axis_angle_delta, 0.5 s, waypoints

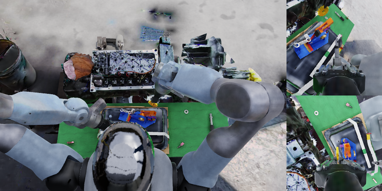R 365 -76 714, 2 18 -98, -93 37 5, 8. L 194 53 681, -13 -60 -79, -72 -48 49, 30. Camera -28 -38 1726, 38 1 -92, 6 -100 1

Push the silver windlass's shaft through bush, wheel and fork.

right position: -1.9 5.6 0.1; rotation: 0.47 -0.45 0.76 7.1; gripper: 0.0
left position: -0.1 -3.3 -1.7; rotation: -0.03 0.70 0.71 22.2; gripper: 0.0
